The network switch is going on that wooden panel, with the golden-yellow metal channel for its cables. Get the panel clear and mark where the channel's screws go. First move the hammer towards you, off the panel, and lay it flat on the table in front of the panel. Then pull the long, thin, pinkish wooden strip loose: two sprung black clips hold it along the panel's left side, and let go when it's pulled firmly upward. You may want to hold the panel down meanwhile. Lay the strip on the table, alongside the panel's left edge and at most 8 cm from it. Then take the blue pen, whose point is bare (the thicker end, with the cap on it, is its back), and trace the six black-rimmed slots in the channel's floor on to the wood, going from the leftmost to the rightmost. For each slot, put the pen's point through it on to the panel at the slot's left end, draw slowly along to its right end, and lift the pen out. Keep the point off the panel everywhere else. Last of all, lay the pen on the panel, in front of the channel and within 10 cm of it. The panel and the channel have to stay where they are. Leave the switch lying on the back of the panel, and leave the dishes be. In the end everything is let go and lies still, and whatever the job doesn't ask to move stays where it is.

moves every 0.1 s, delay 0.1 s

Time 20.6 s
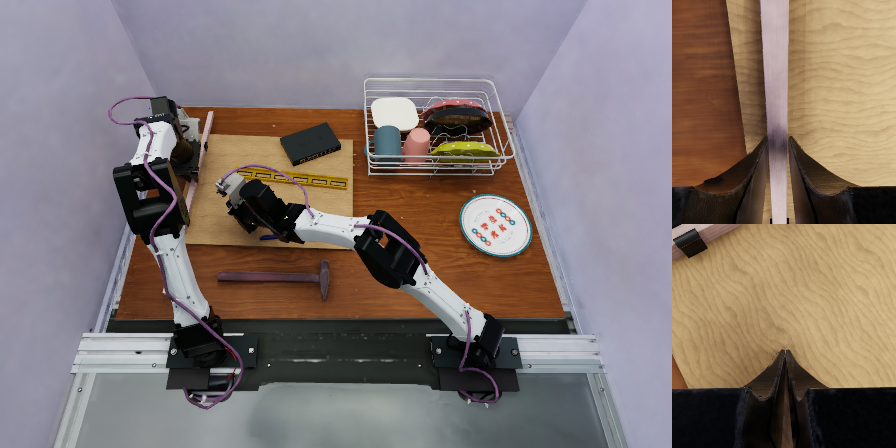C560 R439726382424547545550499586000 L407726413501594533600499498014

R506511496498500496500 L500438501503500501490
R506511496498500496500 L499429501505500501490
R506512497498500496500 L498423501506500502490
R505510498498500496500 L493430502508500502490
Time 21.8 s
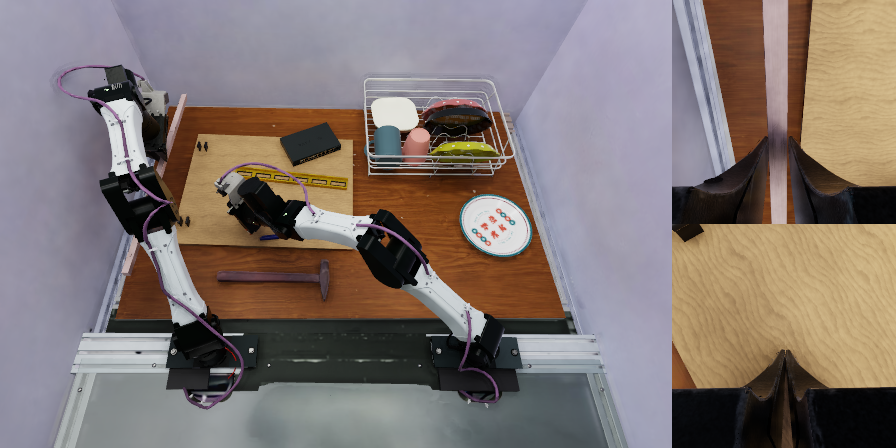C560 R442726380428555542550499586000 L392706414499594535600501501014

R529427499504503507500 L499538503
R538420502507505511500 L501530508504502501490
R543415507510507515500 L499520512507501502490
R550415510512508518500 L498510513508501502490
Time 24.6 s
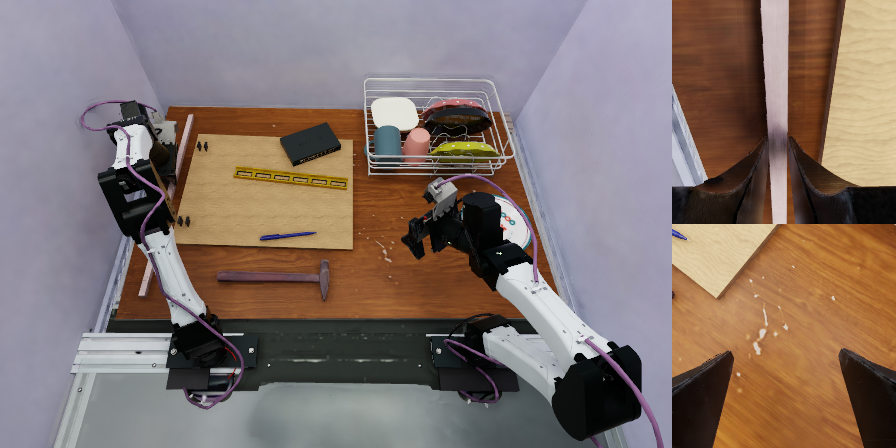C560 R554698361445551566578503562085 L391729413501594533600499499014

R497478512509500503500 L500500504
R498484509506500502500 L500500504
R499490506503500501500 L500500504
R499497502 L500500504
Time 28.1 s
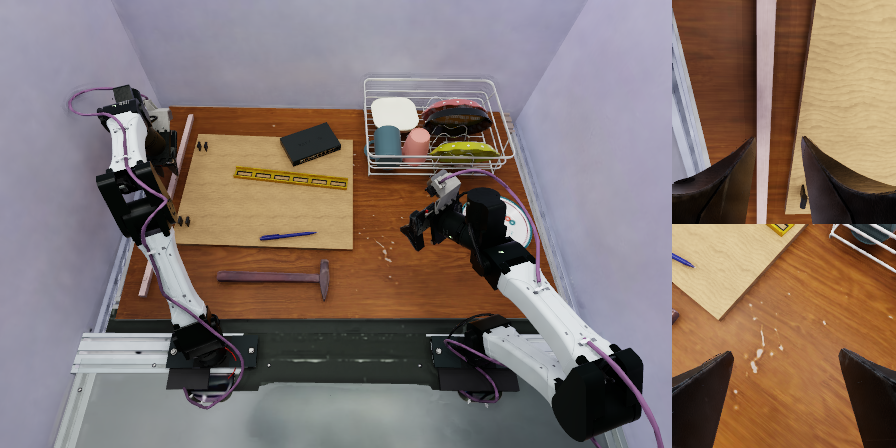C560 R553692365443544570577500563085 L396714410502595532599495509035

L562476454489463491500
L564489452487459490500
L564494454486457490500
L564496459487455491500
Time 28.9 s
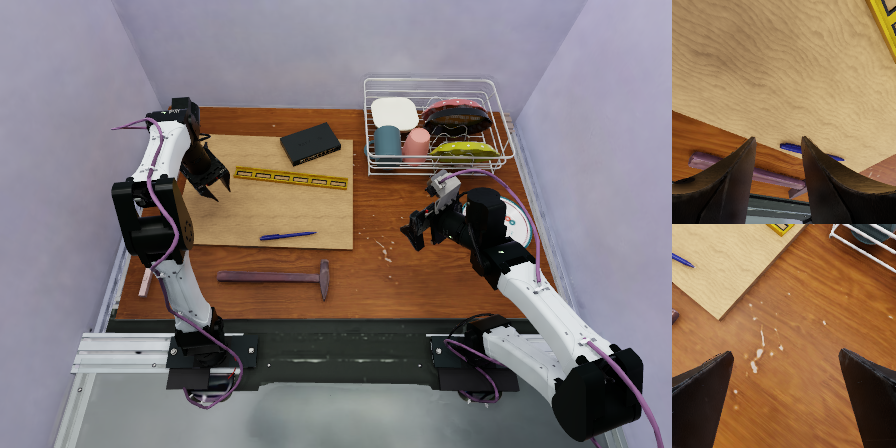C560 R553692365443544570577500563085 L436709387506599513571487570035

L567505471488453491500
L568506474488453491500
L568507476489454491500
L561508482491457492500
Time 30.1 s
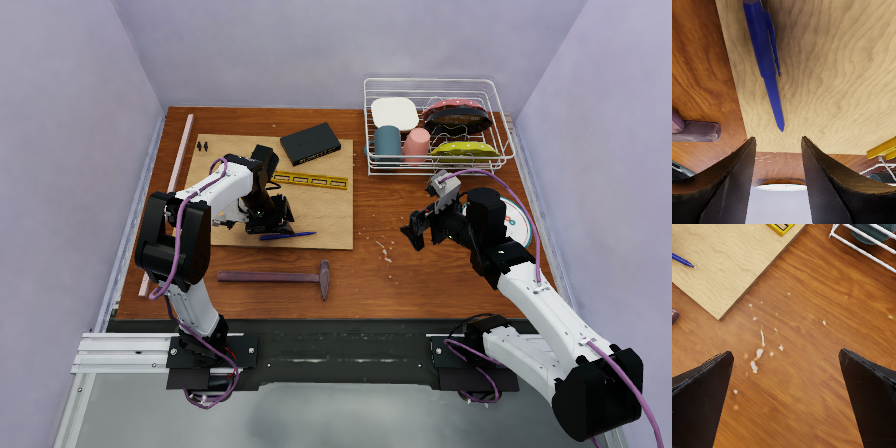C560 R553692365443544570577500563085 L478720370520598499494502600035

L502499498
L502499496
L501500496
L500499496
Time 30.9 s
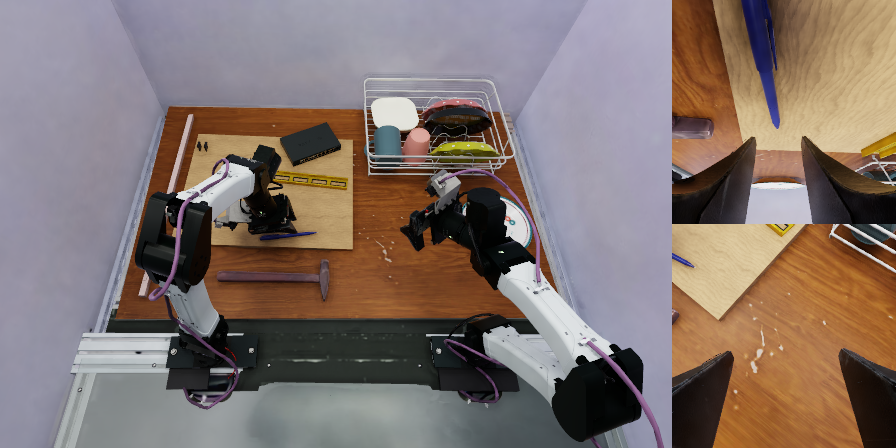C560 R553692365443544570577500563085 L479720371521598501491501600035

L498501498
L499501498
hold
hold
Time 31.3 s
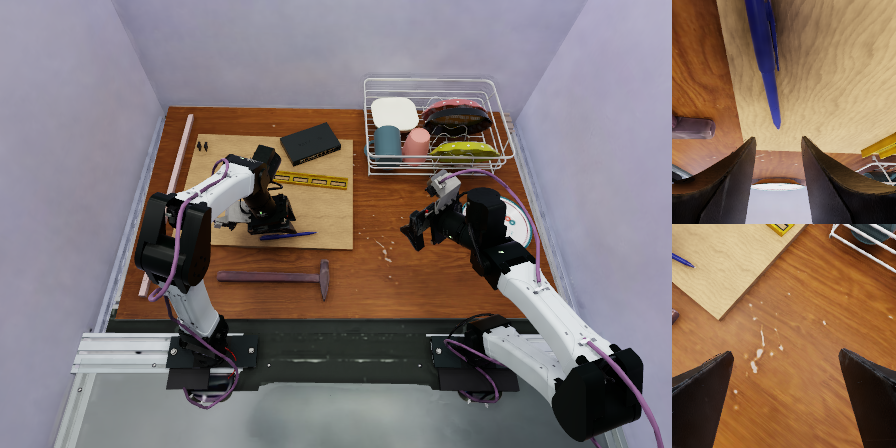C560 R553692365443544570577500563085 L479720370520598500491502600035

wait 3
L500506500
L501511499
L501518498
L502521499
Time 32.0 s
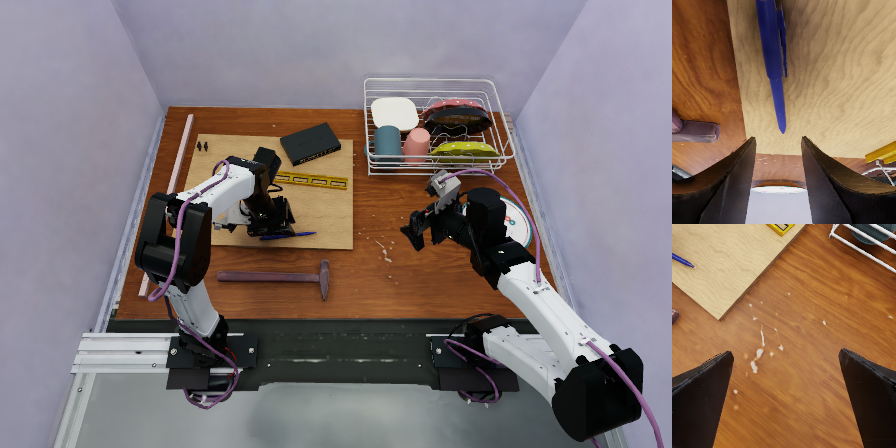C560 R553692365443544570577500563085 L479721369519598498491504600035

L503519504
L504517507
L504515508
L503515507
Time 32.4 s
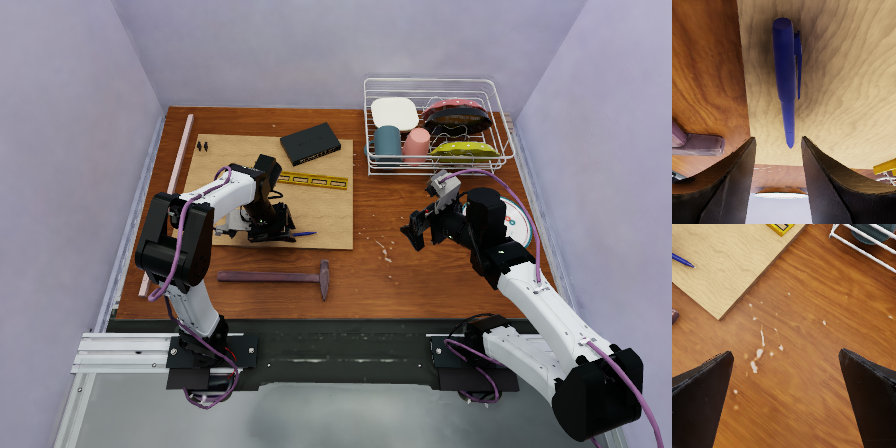C560 R553692365443544570577500563085 L479725367519598499491503600035

L502514505
L502512505
L502510505
L501510504
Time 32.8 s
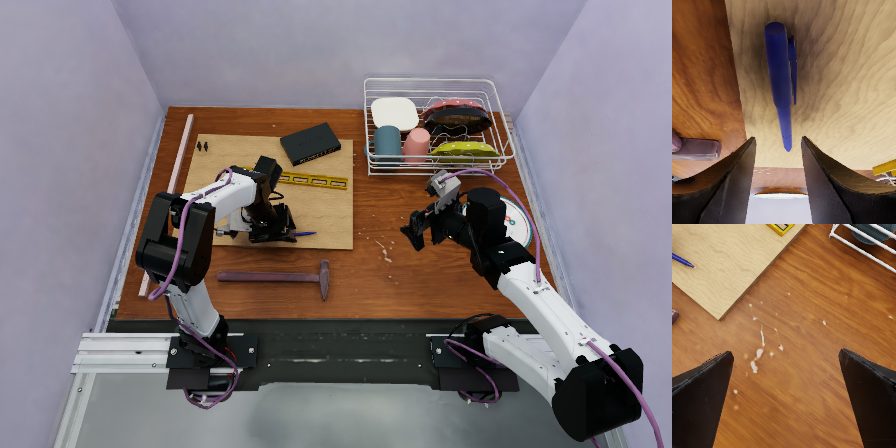C560 R553692365443544570577500563085 L479726368520598500491502600035

L501510504
L501510504
L501509503
L501505502
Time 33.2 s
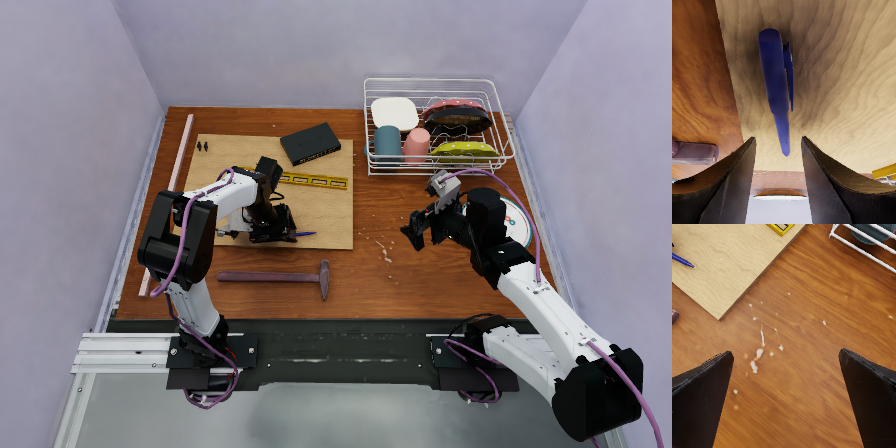C560 R553692365443544570577500563085 L479728368520598499491502600035

hold
hold
hold
hold
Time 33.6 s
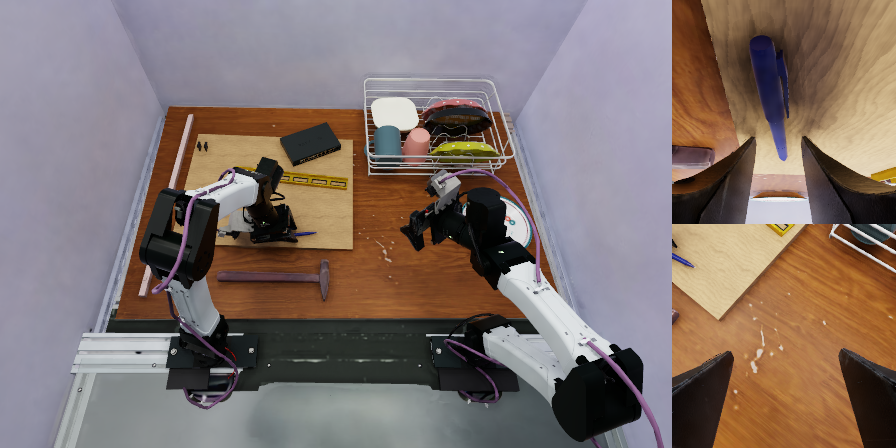C560 R553692365443544570577500563085 L479729369520598500491502600035

hold
L500500499
L500502499
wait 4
L500500501500501499464
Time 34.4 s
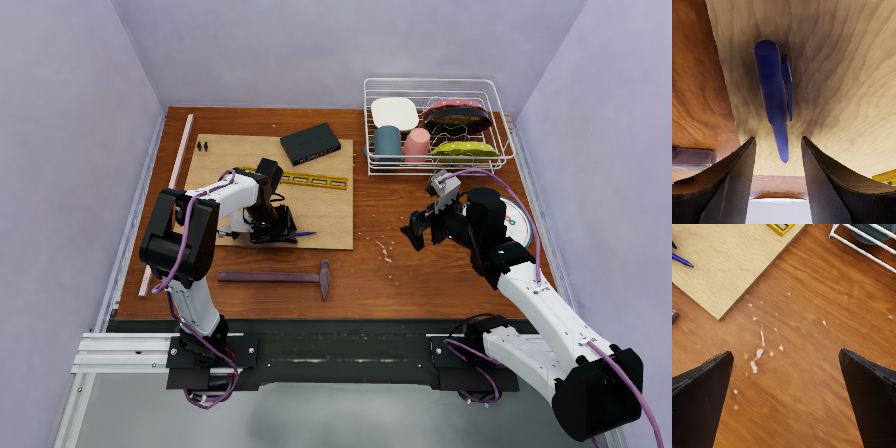C560 R553692365443544570577500563085 L479729369520598499491503600035

L500500501500501500464
L500500501500501500477
L500500500500501500492
L500500500500501500492
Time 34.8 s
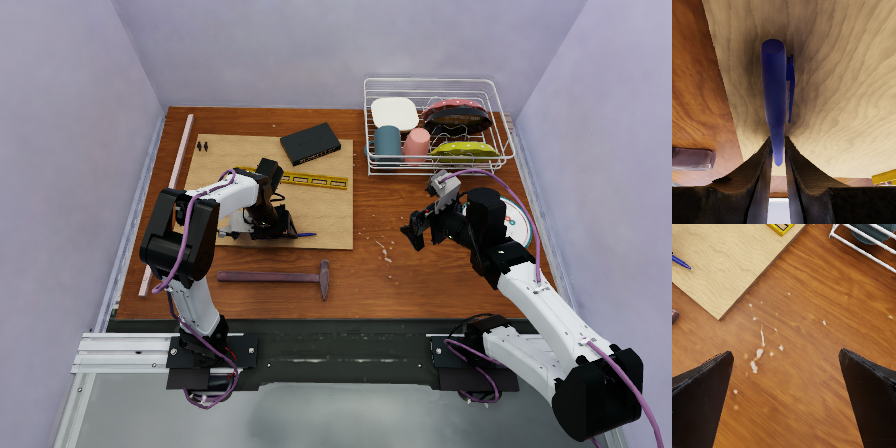C560 R553692365443544570577500563085 L479729369520598500491502600008

L500500500500501500492
L500491500
L500481500
L499471502501502501492
L498461505504503503492
L495454507508506506492
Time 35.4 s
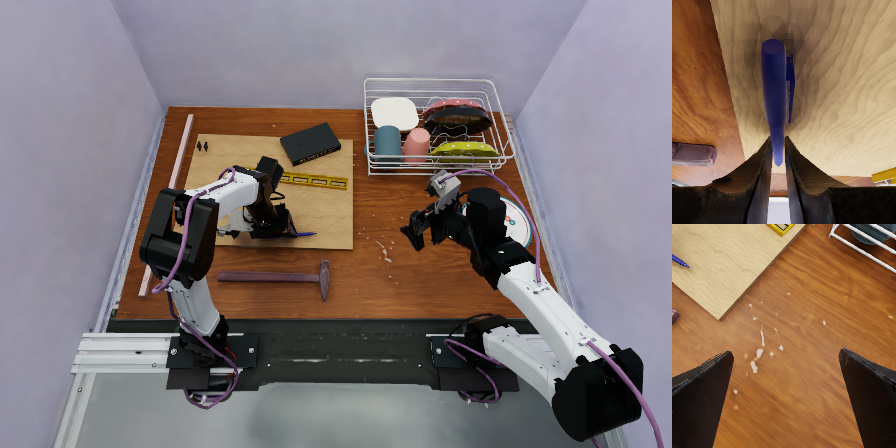C560 R553692365443544570577500563085 L479727369519598499491503600008

L491449506511509509492
L487448508515513514492
L483450510518515518492
L478456512521518522492
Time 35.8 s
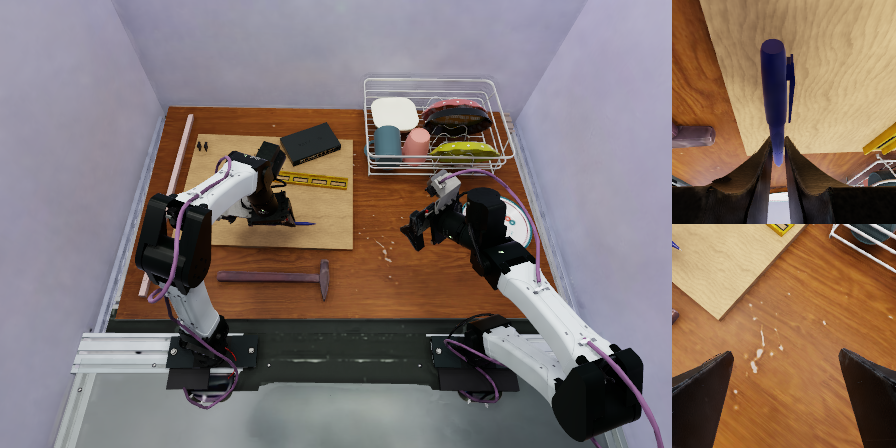C560 R553692365443544570577500563085 L478717372511599506499494600008

L475459513523520525492
L472460516526521527492
L472457520528521527492
L473455524529522527492
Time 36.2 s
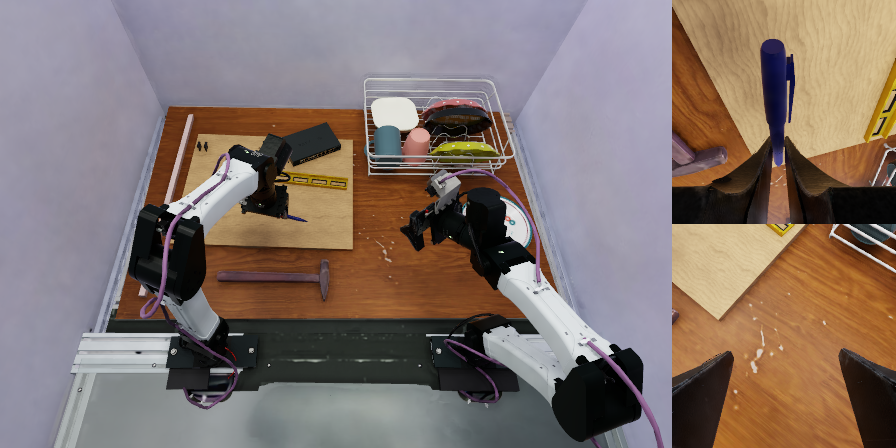C560 R553692365443544570577500563085 L473709374493597522521480596008

L473456526530522528492
L472460527531521528492
L471465526530521529492
L470467527531521529492
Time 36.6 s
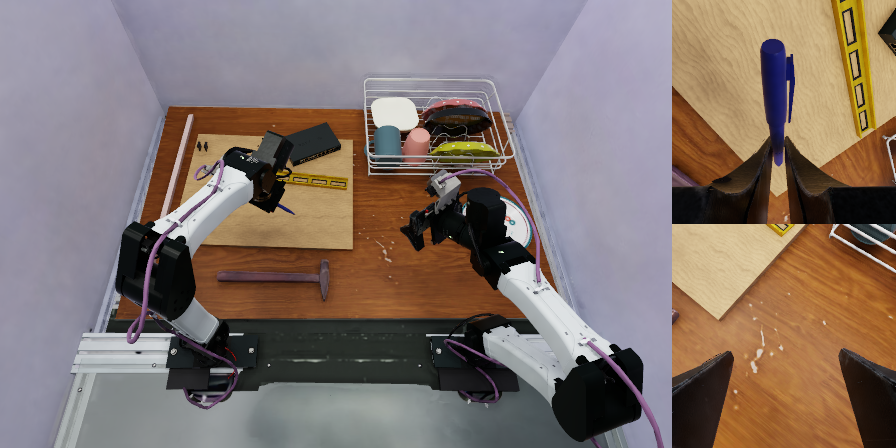C560 R553692365443544570577500563085 L467701379479586547547467582008

L470465531532521528492
L470466533533521528492
L469465536534520527492
L468464539535520527492
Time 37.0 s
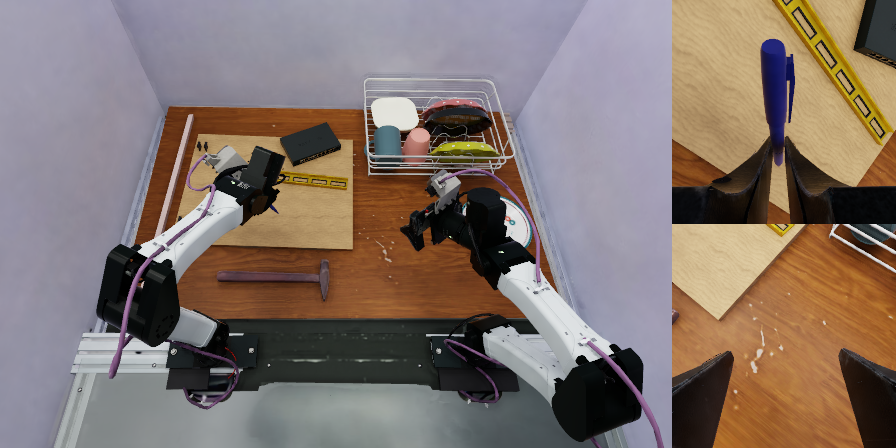C560 R553692365443544570577500563085 L460700383474568569573467560008

L466462540536520526492
L468459540537520526492
L472455539538522525492
L477454538538523524492
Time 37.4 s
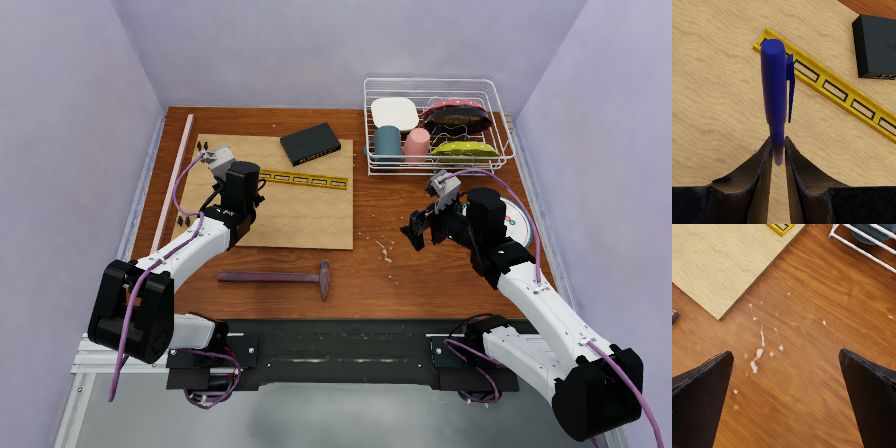C560 R553692365443544570577500563085 L449702389476547585590478538008

L480453537538524523492
L485459534536522521492
L490466530532520519492
L495471525529517515492
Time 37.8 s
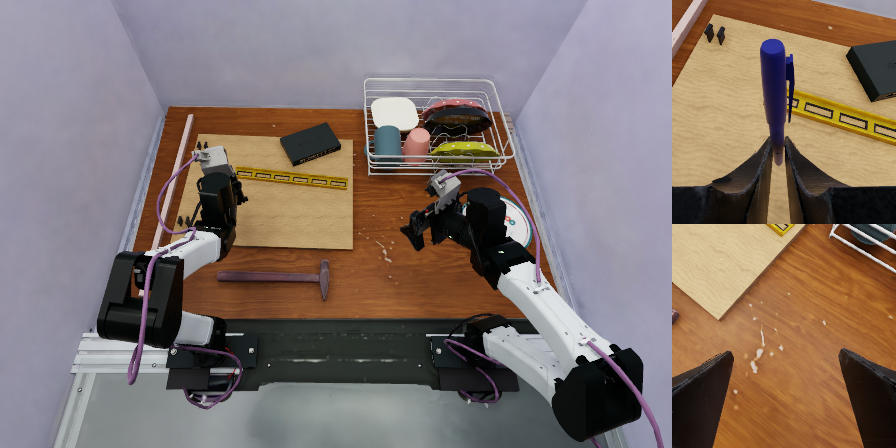C560 R553692365443544570577500563085 L440701397486524596598490517008

L498472523526514512492
L500473519523510508492
L501476515520507506492
L500476511517505504492
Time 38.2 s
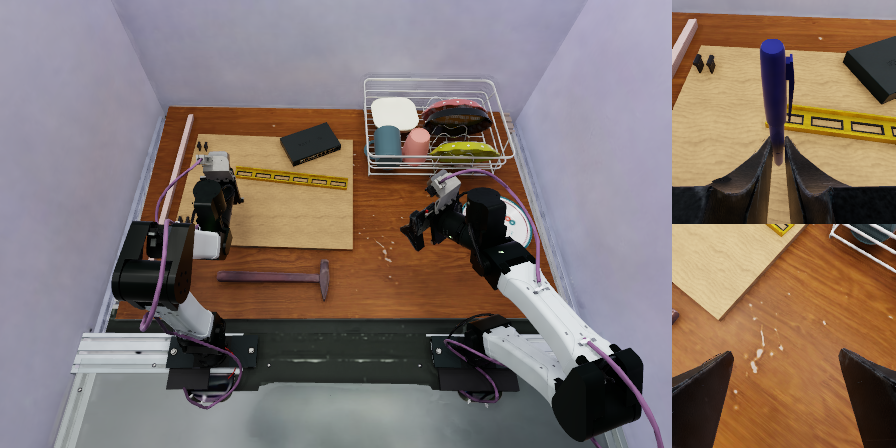C560 R553692365443544570577500563085 L439705403496513599600498504008

L498478509515503503492
L497476506513501502492
L497475505512501501492
L497474503511500501492
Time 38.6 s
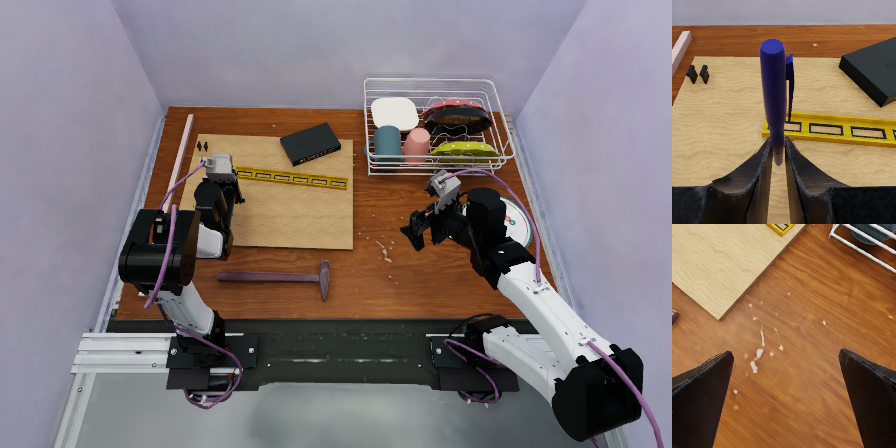C560 R553692365443544570577500563085 L440706405499508600600500501008

L497476503511501501492
L497477502510500501492
L497478502509500501492
L496481502508500501492
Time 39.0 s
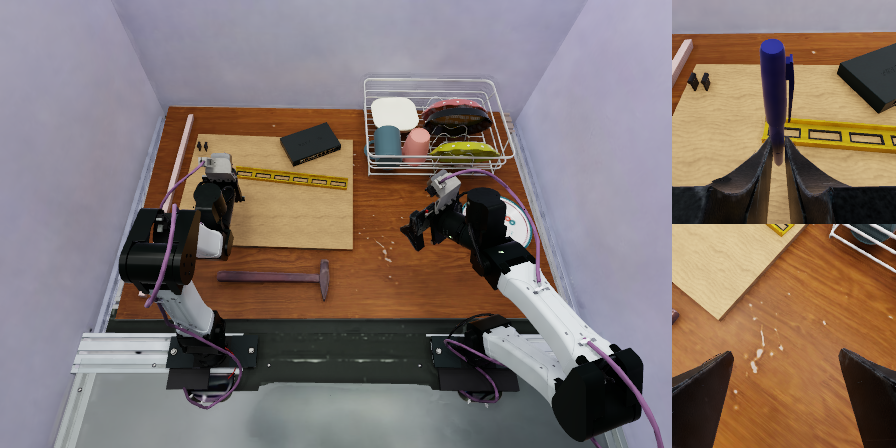C560 R553692365443544570577500563085 L440704405499505600600500501008

L497485501506500501492
L498488500505500500492
L500493500
L501496500
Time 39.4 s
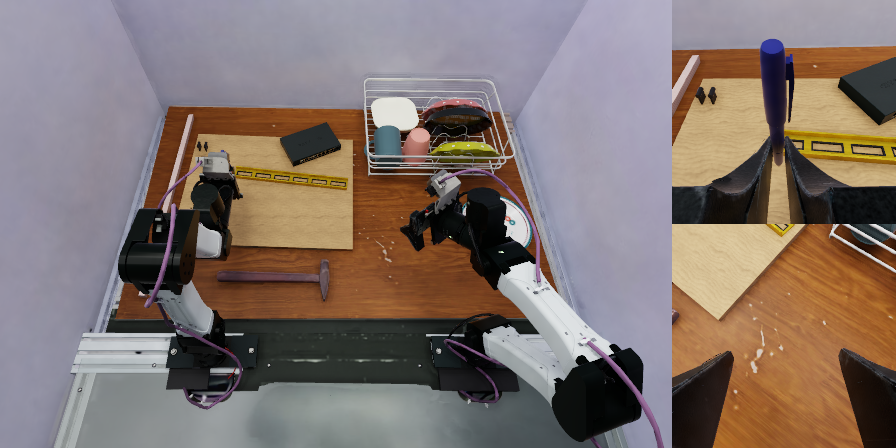C560 R553692365443544570577500563085 L439700406499500600600501501008

L500498500
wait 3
L499495505502500500492
L499490511505500500492
L497489520507499500492
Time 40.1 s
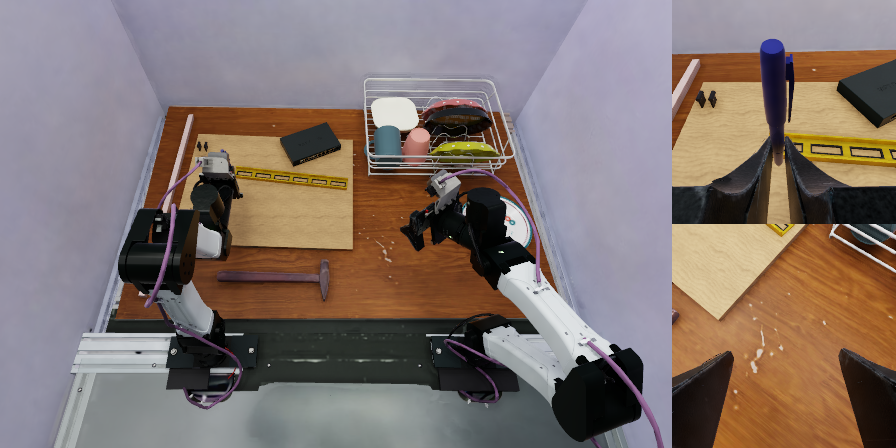C560 R553692365443544570577500563085 L439700406499498600600501501008

L496489529508499500492
L495497536507499500492
L495503537505499500492
L495511533502499500492
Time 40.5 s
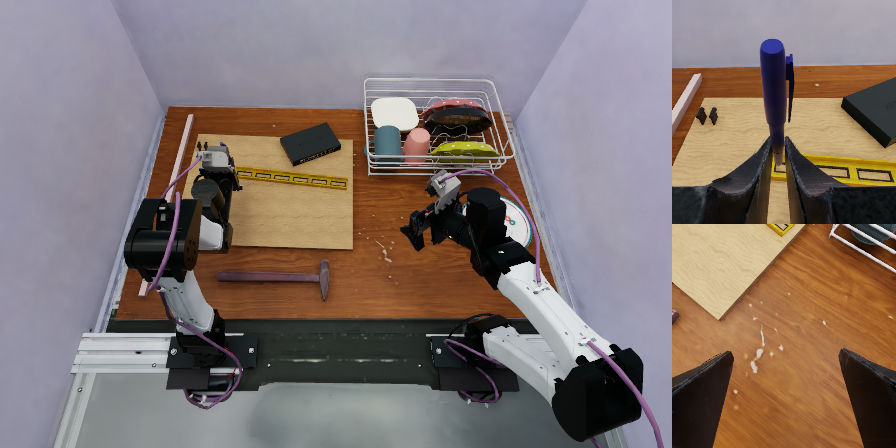C560 R553692365443544570577500563085 L438699413498493600600501502008

L496516528499499500492
L498518518496499500492
L499519511494500500492
L499514507494500500492
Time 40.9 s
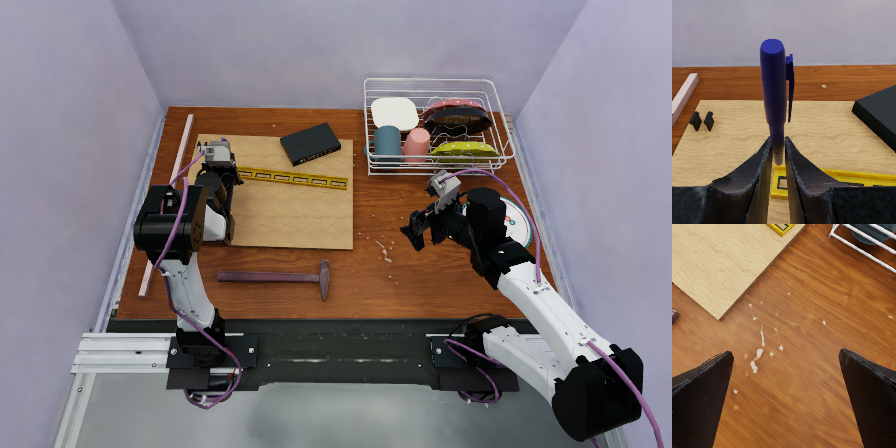C560 R553692365443544570577500563085 L437703419498494600600501502008

L500513507495500500492
L499511507496500500492
L500508507497500500492
L500508507497500500492
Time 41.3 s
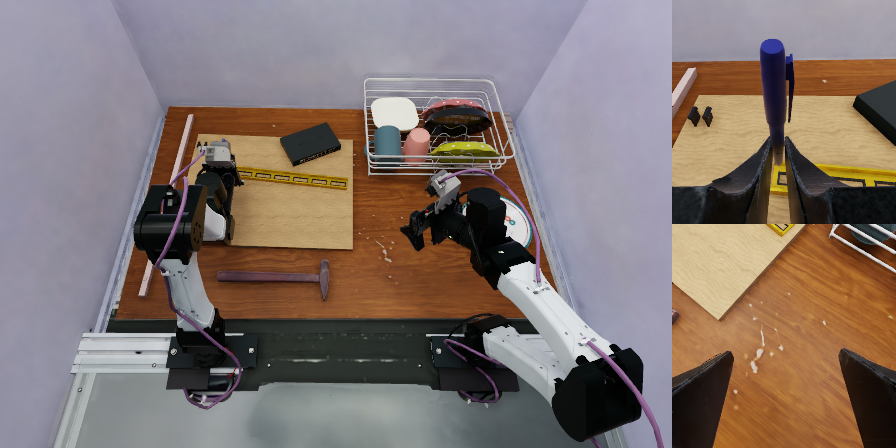C560 R553692365443544570577500563085 L437704419498496600600501502008

L500508507497500500492
L500508506497500500492
L500508503
L499505501
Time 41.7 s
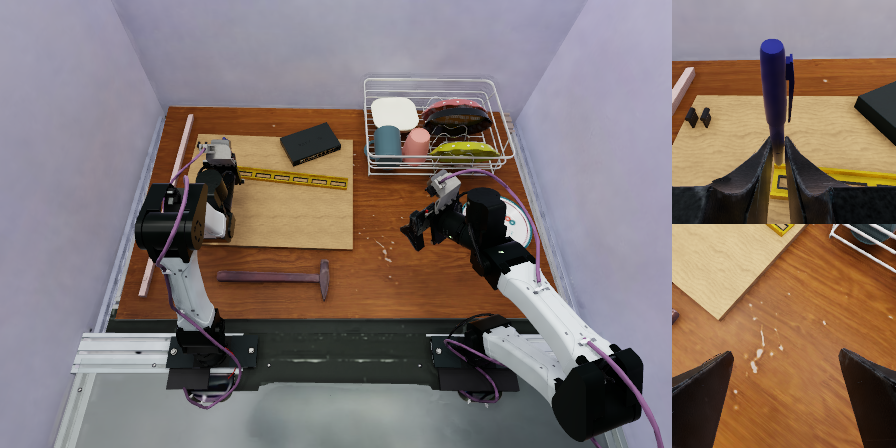C560 R553692365443544570577500563085 L437705420498497600600501502008

hold
hold
L500498500
hold
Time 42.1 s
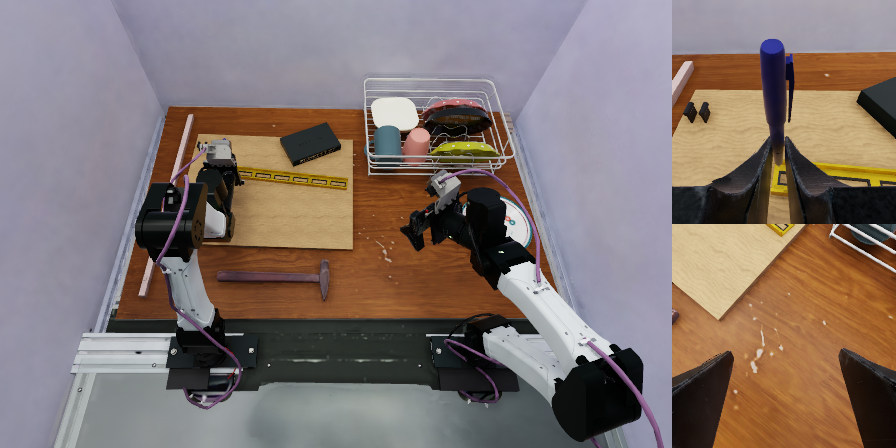C560 R553692365443544570577500563085 L436707421498499600600501502008

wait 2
L503504499498501500492
L505510499495503500492
L505515498493503500492
L505519497492502500492
L503520497491501500492
L502521496491501500492
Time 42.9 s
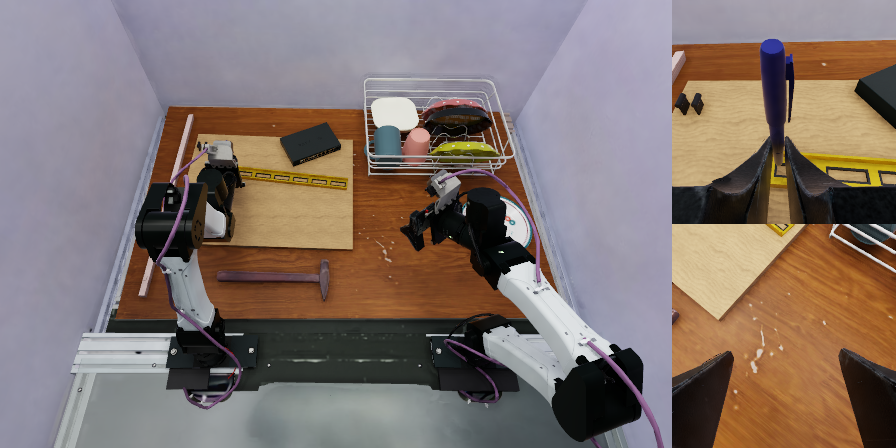C560 R553692365443544570577500563085 L437710420500504600600501500008

L506517496492503500492
L511514496494506499492
L513514496494508499492
L515514496494509499492
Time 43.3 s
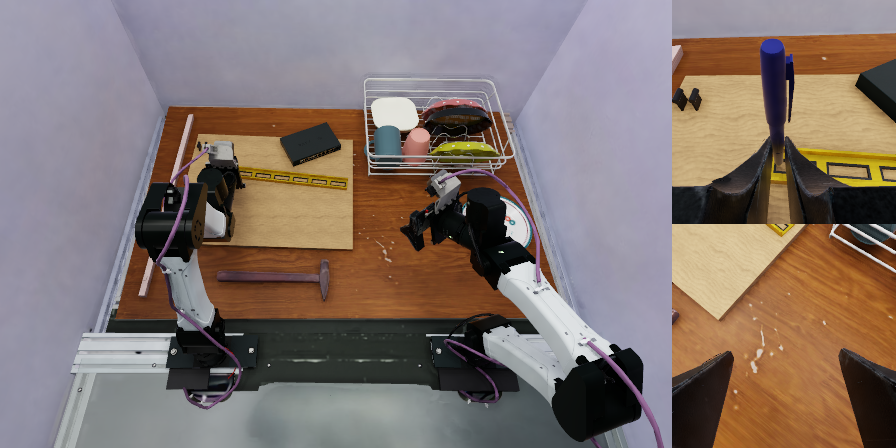C560 R553692365443544570577500563085 L437711420500506600600501499008

L516514495494509499492
L517514495494509499492
L518514495494509499492
L519514494494510498492
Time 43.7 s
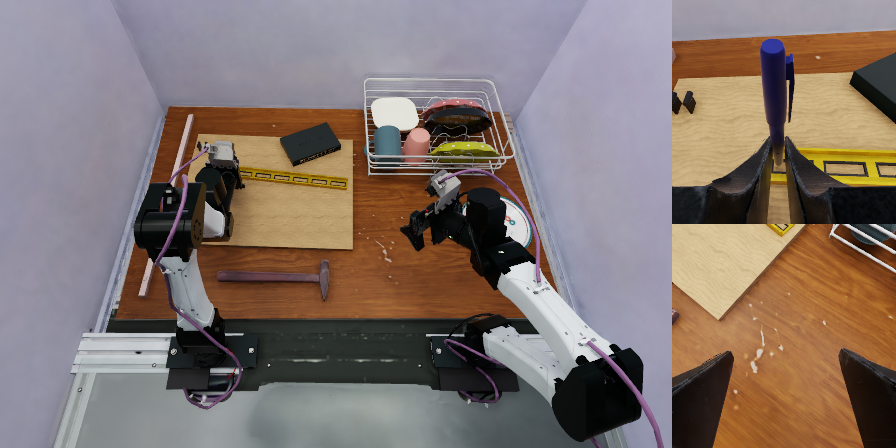C560 R553692365443544570577500563085 L438711420505506600600502495008

L519514494494510498492
L520514494494510498492
L520514494494510498492
L520514493494510498492
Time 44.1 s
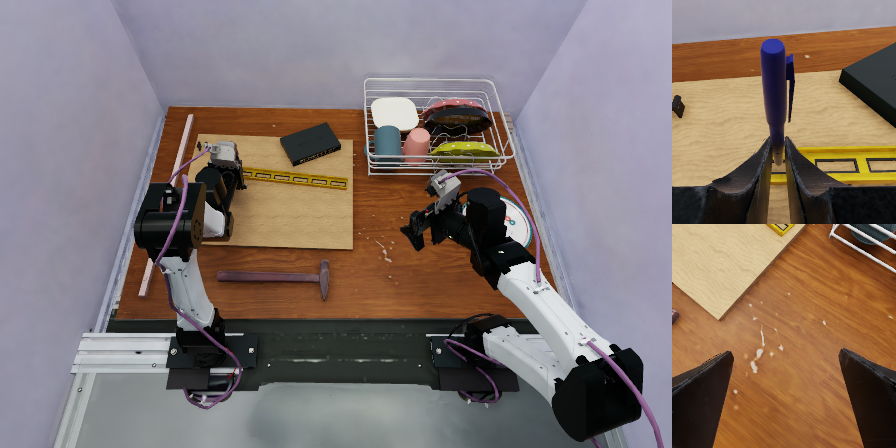C560 R553692365443544570577500563085 L441711420510506599599502490008

L520514493494510497492
L520514493494510497492
L520514492494511497492
L520514492494511497492
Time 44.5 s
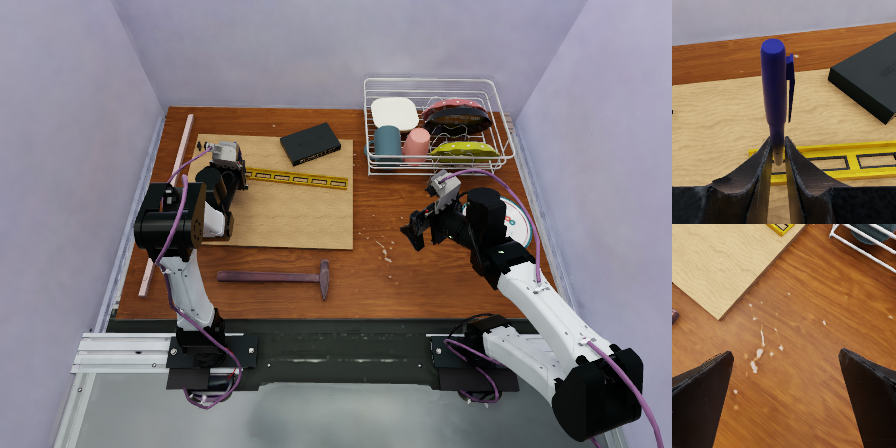C560 R553692365443544570577500563085 L443711420515506599599502485008

L520514492494510497492
L519514492493510497492
L515509494496507497492
L512505495497505497492
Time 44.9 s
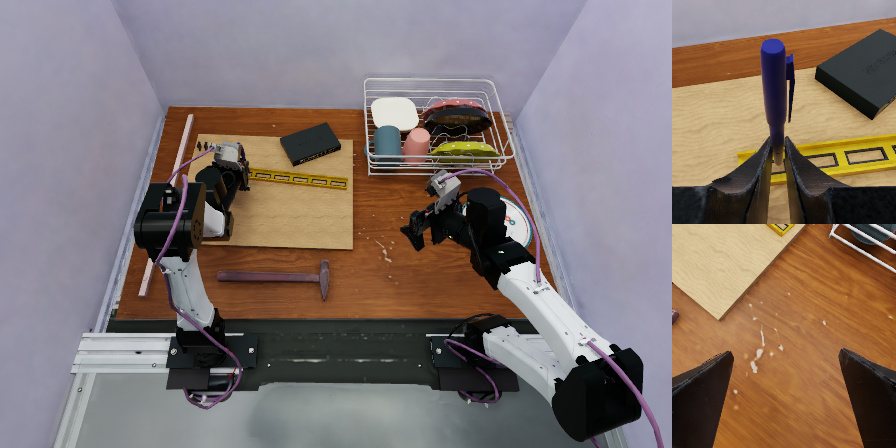C560 R553692365443544570577500563085 L446711419521506598598502479008

L509501497500503498492
L506497498501502498492
L504486500506500498492
L502476502511499498492
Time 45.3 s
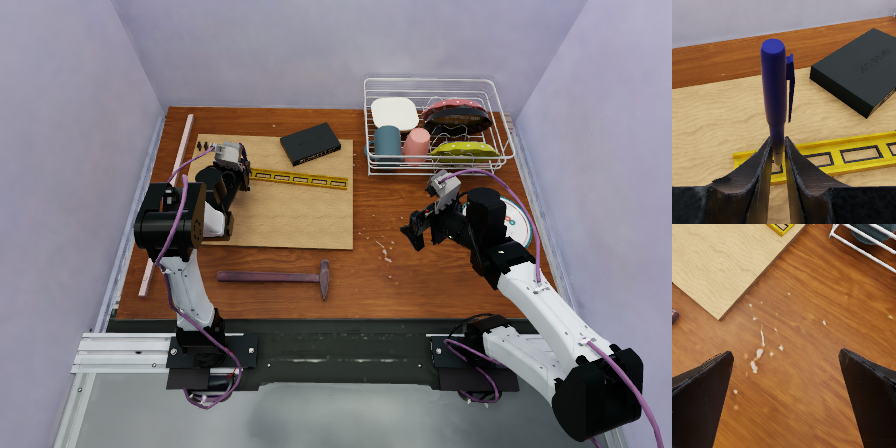C560 R553692365443544570577500563085 L446711419522506597597501478008

L503473502512497498492
L504474502512496497492
L508482502508490496492
L512487501505486495492
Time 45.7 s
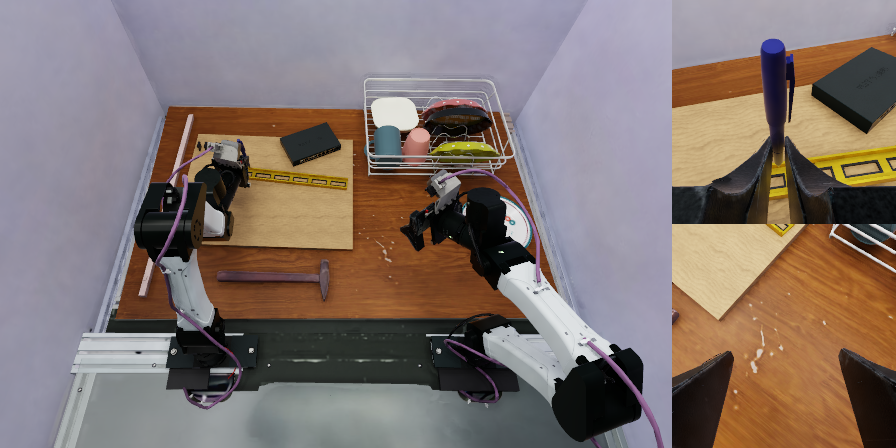C560 R553692365443544570577500563085 L446706420521498598598503479008

L513497499501483495492
L509504497498481495492
L500505497498483496492
L496506496498486496492
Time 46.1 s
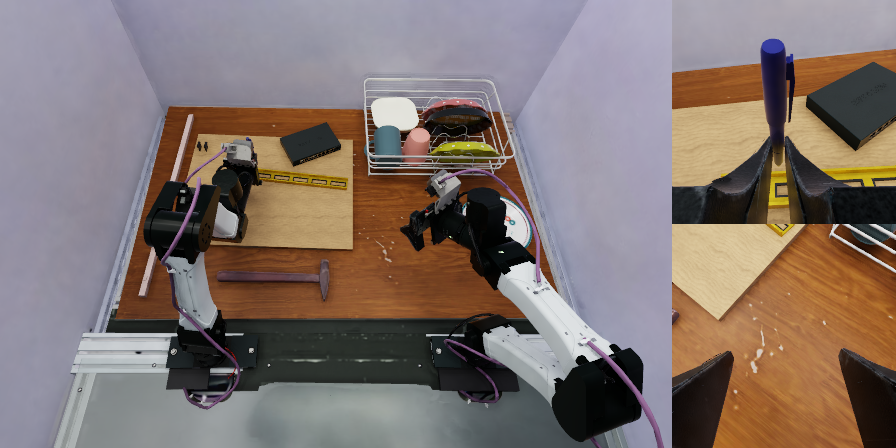C560 R553692365443544570577500563085 L452704421510496599599503490008

L494506497498490497492
L496506497498493497492
L500506497498496497492
L503506496498498497492
